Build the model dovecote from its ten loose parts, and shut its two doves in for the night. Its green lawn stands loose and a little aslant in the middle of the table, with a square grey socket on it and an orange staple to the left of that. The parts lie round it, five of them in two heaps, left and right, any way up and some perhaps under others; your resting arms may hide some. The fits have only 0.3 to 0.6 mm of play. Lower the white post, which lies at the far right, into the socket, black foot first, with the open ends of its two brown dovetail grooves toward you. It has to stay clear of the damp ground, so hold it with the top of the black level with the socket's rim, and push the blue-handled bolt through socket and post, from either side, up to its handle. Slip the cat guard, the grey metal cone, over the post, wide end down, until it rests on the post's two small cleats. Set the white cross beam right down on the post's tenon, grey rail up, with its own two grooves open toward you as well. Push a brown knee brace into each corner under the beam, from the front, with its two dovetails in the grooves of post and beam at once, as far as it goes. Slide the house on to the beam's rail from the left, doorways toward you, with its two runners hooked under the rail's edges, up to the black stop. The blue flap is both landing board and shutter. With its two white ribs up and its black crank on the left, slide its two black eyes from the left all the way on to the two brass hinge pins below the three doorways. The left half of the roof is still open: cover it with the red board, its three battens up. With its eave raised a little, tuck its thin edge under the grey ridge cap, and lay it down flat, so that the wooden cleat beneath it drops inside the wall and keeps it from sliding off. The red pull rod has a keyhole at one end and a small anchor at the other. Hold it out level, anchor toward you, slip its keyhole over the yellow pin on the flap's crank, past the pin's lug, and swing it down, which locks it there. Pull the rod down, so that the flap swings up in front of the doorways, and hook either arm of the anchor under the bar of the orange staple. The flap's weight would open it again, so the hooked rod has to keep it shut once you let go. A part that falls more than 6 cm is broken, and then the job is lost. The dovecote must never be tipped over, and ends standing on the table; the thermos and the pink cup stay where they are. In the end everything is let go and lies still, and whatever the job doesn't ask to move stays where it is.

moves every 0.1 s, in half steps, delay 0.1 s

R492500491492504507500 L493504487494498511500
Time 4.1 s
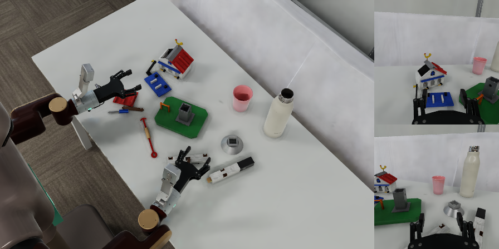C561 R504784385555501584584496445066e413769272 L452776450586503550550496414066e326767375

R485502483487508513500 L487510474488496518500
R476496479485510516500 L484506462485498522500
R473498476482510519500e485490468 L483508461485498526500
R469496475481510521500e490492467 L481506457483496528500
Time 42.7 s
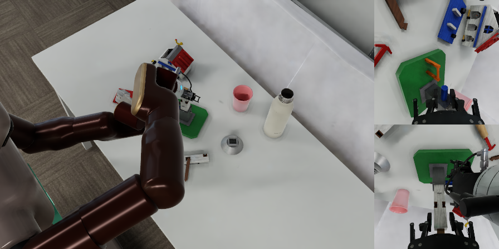C561 R493764426521586546409500542036e480682320 L486787429546570555530430564025e381764388

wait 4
R498490493 L490494497
R494478488 L481486492
R494468475503498500500 L475480490503502500500
R495468465503496500500 L473478489
R501472447506492499515 L477484490510506500500
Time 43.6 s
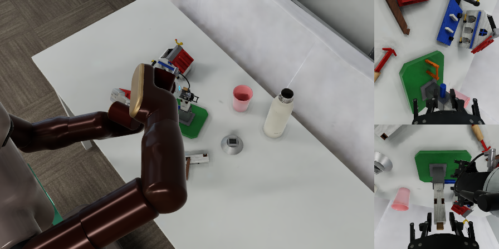C561 R491759421520586547409500541036e482679314 L481783427546569555530429563025e378765389

R502476436508488499515 L481486492514510501500e471514485
R503488454504492498510 L487496494509508502500e481512479
R512506456504490498500 L494500495512510502500
R522516446508486499500 L496498499520514501500
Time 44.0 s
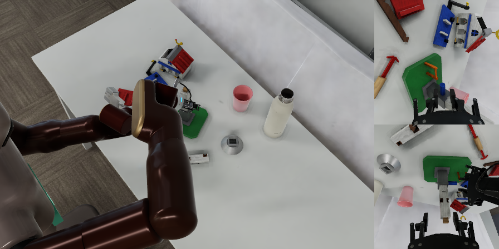C561 R491755412517583553405499532051e486677301 L479781426550564559535423554025e373767388

R529518441506490499500e521522425 L494502498519512502500
R530528452506488499500e516530438 L495502496518514504500
R535538459510486500500 L498498499520516503500
R539540460506492499500 L496502499517512501500
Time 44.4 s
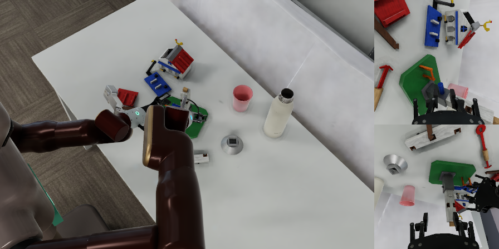C561 R499759403513578561403499522051e489681290 L478780427555556562541417538025e368768390

R539546467502492501500 L497504498517512501500
R546548478504490501500 L497504498519514502500
R560556473506492499500 L496502499520514503500
R539540480 L497502498512510504500
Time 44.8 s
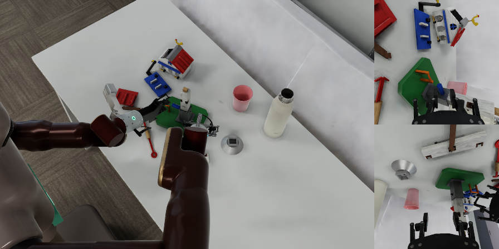C561 R508767398509575565401499514051e490685285 L477781427560548564544413523025e363769393

R537542486500496500500 L498502499512510502500
R545548495503492500500 L497498500517512501500
R558562488503494500500 L496504499520514503500
R537544489 L498502499513510503500
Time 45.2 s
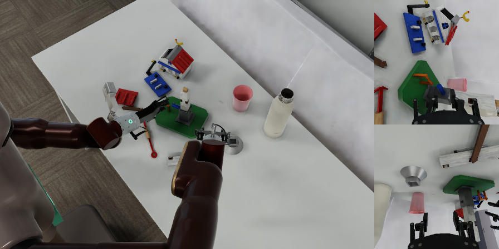C561 R517775397506573568400499509051e491690285 L477780427565541564547412509025e358768396

R536544493500496500500 L496502499513510503500
R542548502503492500500 L498498499519514502500
R554560497501494498500 L496502499520514503500
R547556496501496498500 L496502499522514502500
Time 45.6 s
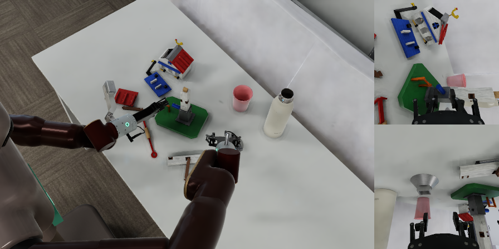C561 R525782398503572570400499505051e491696290 L476780427570534563549413494025e354767400

R539548495501498498500 L496502499520514501500
R532540495500496500500 L496504499516512502500
R525534494 L498502499513510503500
R514522496 L498500499520514503500
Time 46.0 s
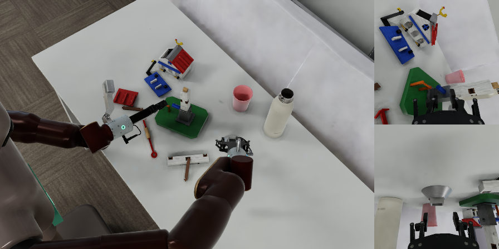C561 R532789398502570571400500502051e491701295 L476780427575527561548415479025e349766404

R502514497 L496500499530520504500
R500508497 L492504501532522505500
R498506496 L492508501532522505500
R498506496 L494504501532522505500
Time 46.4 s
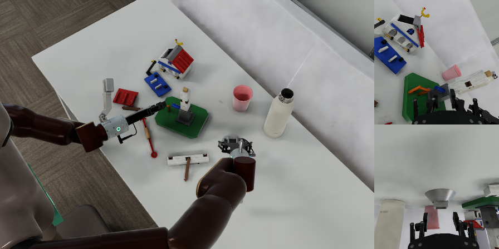C561 R532790398502571571400500503051e491703296 L475779427583515553544423453025e344763409

R498506496 L494506501532522505500
R500506497 L495502503532522505500
R500504497 L495504503533522506500
L495502503533522503500e478482521
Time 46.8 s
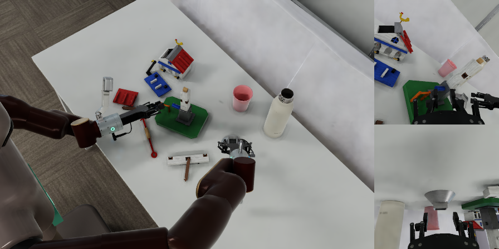C561 R532790397502571570400500502051e491703296 L474779426591507541536439430025e339758415

L495504503532522505500e481482518
L493506505529518505500
L493504505529518505500
L495504503530520504500
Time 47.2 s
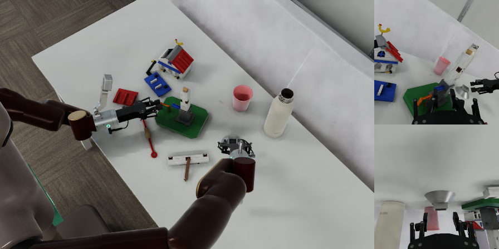C561 R532790397502571570400500502051e491703296 L473779426596501528526458413025e335754420

L493502505533520503500
L493502505532522505500
L495502503532522505500
L495502506530520504500
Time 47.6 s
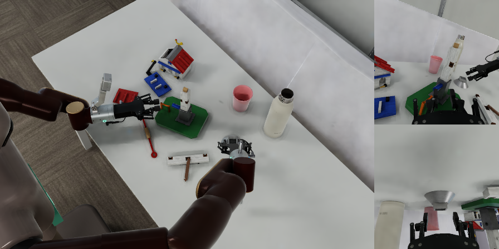C561 R532790397501571570400500502051e491703296 L472779426599498512511480403025e334749425

L496504505529518505500
L495504506528516504500
L496502505523516503500
L498502506512508502500
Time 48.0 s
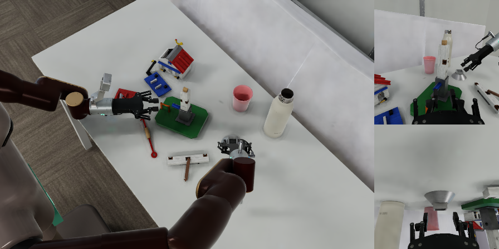C561 R532790397501571570400500502051e491703296 L471779426600500498498500400025e333746428

L501500506
hold
hold
R501508508
R500516516
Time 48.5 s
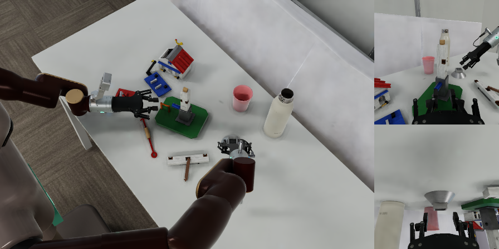C561 R532791398502571570400500502051e491703297 L471779426600500498498501400025e333745429

R498514512
R500510510
R500508513
R498510516
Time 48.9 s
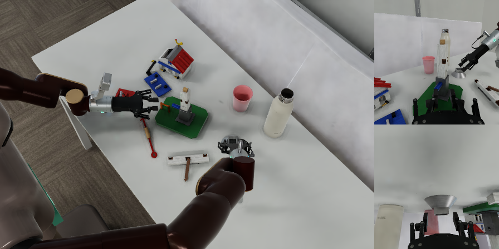C561 R532794399502571570400500502051e490706299 L471779426600500498498501400025e333745429

R499508514
R500506513
R500506513
R501504511
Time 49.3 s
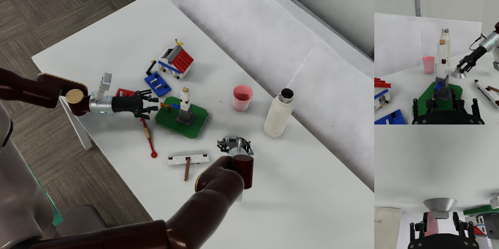C561 R532796401502571570400500502051e489708302 L471779426600500498498501400025e333745429

R499502507502500501488
R501498506503500500488
R500498503502500501487
R500498503500500500493
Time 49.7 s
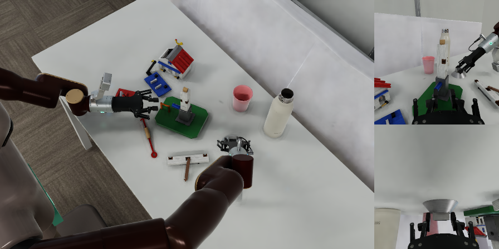C561 R532796402501571570400500501038e489708303 L471779426600500498498501400025e333745429

R500498503500500500461
R499498504500500500464
R500498503500500500470
R500498503500500500470
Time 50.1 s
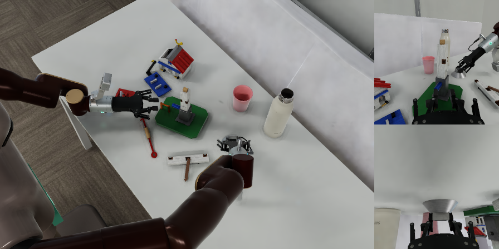C561 R532796402501571570400500502031e489708303 L471779426600500498498501400025e333745429

R502498501500500500470
hold
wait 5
R498486499
R498472499
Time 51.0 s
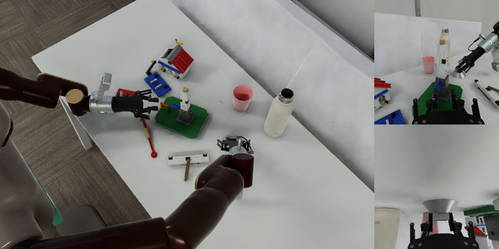C561 R531796403501571570400500501031e489707302 L471779426600500498498501400025e333745429

R498450499501504498490
R494440498501508498490
R481418498502510501490
R477404497502512501490
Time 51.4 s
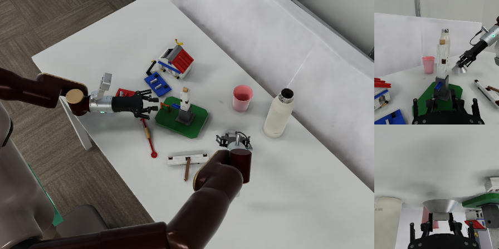C561 R530785402505572569400500507031e490699296 L471779426600500498498501400025e333745429

R468392502503514500490
R461390505501516498490
R450400514501518498490
R447408522503518500490e497472478
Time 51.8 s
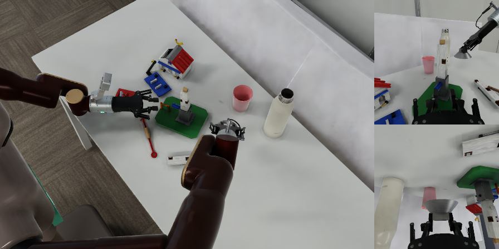C561 R523765402515572568402501521031e491689289 L471779426600500498498501400025e333745429

R434418532502518501490e498482496
R428420543503522500490
R429440548501516498490
R437456547500510500490
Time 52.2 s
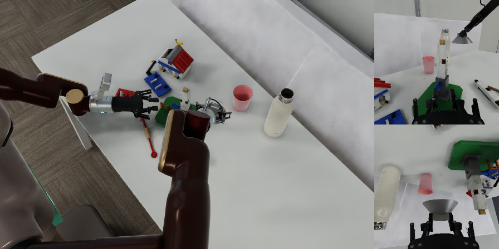C561 R510750410525571565407500536031e490684290 L471779426600500498498501400025e333745429

R456470536500508500490
R454476542501506498490
R453484547501506498490
R455486544
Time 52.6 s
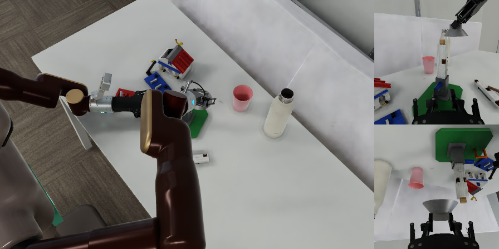C561 R501746418529572564409500541031e488683298 L471779426600500498498501400025e333745429

R469498536500502500490
R477508533e494516536
R479514527e495520529
R486510514
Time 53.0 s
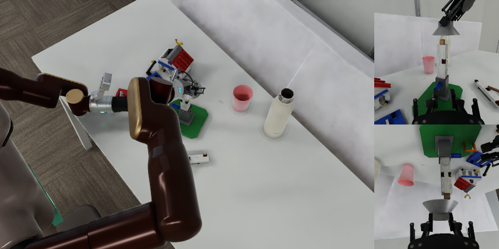C561 R495746425530572563409500542031e487683306 L471779426600500498498501400025e333745429

R494512508
R497516508
R496518505
R499514502
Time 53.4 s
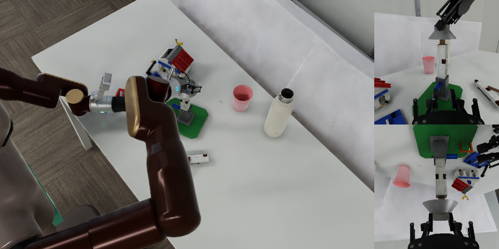C561 R494748427529571564409500542031e487685308 L471779426600500498498501400025e333745429

R501516498
R501518498
R501520498
R501518498
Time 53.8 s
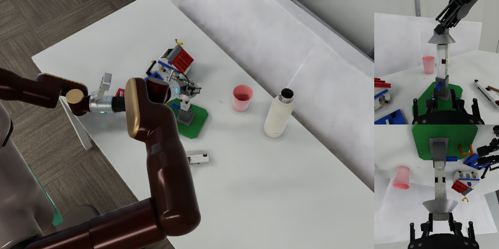C561 R494751427529571564409500542031e487686308 L471779426600500498498501400025e333745429

R502512497
R501506498
R501504498
R501504498
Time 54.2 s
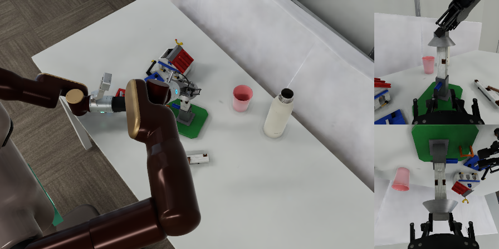C561 R494752427530571563409500542031e487687309 L471779426600500498498501400025e333745429

R501504498
R501504498
R501504498
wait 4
R498504499
R498506499
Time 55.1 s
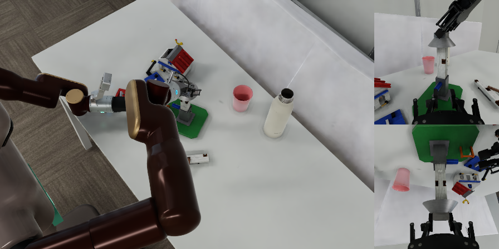C561 R494752427530571563409500542031e487687309 L471779426600500498498501400025e333745429

R497510498
R497510498
R495510496
R498510496
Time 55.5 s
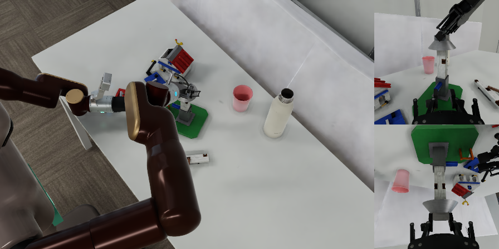C561 R493754426530571563409500542031e487688309 L471779426600500498498501400025e333745429

R500508497
R500508497
R501506498
R501506498
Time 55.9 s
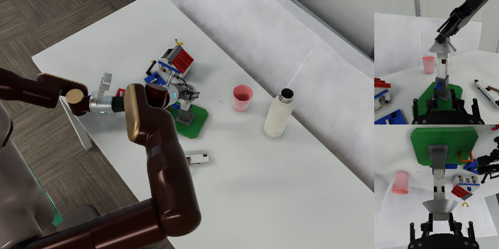C561 R493756426530571563409500542031e487688309 L471779426600500498498501400025e333745429

R501506498
R501506498
R501508498
R501512498
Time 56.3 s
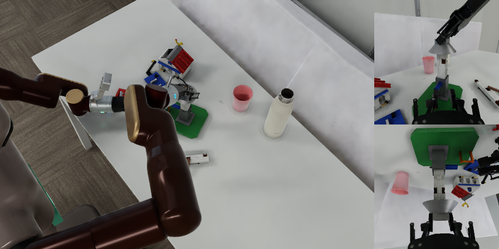C561 R493756426530571564409500542031e487689309 L471779426600500498498501400025e333745429

R500518497
R500500500500500500490
hold
hold
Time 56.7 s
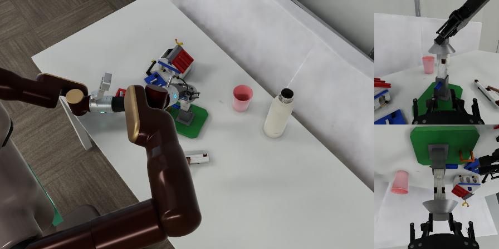C561 R493756427530571564409500542031e487689309 L471779426600500498498501400025e333745429

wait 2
R501498498
R501496498500502503490
R500494497
R499494494
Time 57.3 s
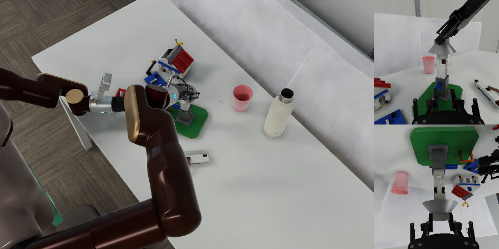C561 R493756426530571564409500543031e487689309 L471779426600500498498501400025e333745429

R501496496
R501498498
R503500500
R502502501
R500504500
R501506498
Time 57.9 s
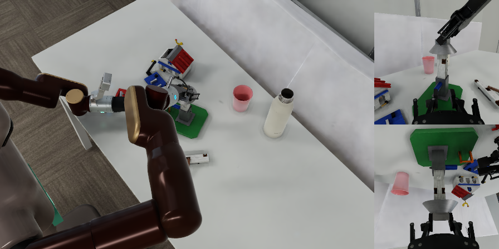C561 R493756426530571564410499543031e487689308 L471779426600500498498501400025e333745429

R501510498
R500512500
R500514500
R500516500
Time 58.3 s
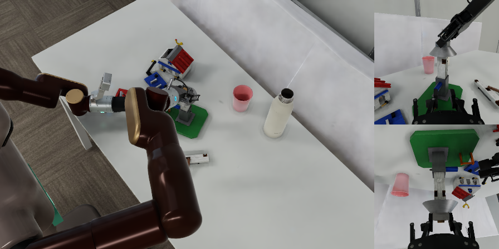C561 R493758426530571564410499543031e487690308 L471779426600500498498501400025e333745429

R500512500
R500512500
R500514500
R500512500
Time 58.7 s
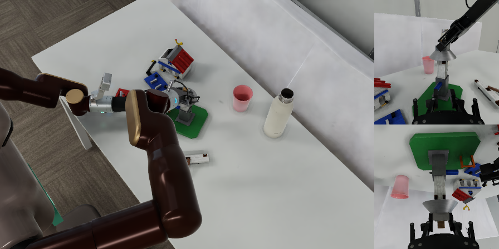C561 R493761426530571564410499543031e487691309 L471779426600500498498501400025e333745429

R500512500
R500514500
R500512500
R500512500
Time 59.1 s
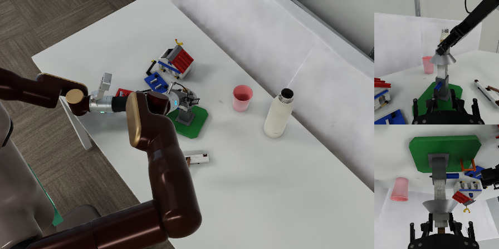C561 R493763426530571564410499543031e487693309 L471779426600500498498501400025e333745429

R500514500
R500514500
R500512500
R500514500
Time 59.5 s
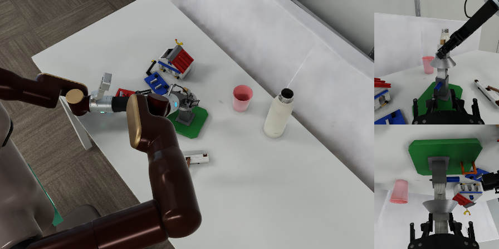C561 R493766426530571564410499543031e487694310 L471779426600500498498501400025e333745429

R500512500
R500514500
R500514500
R498514499
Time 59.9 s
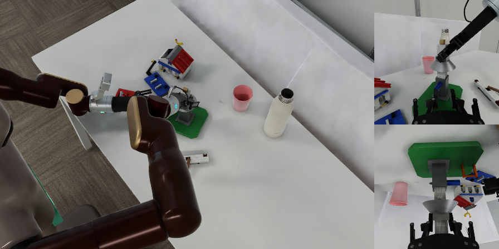C561 R493768426530571564410499543031e487695310 L471779426600500498498501400025e333745429

R500512500
R500516500
R500512500
R498512499
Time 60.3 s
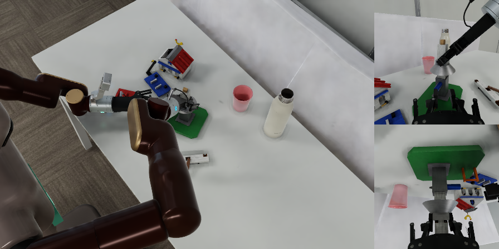C561 R493771426530571564410499543031e487696311 L471779426600500498498501400025e333745429

R500514500
R500514500
R500512500
R498512499
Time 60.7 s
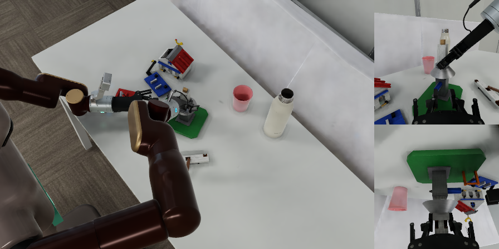C561 R493773426530571564410499543031e487697311 L471779426600500498498501400025e333745429

R498508499
R500504500
hold
hold
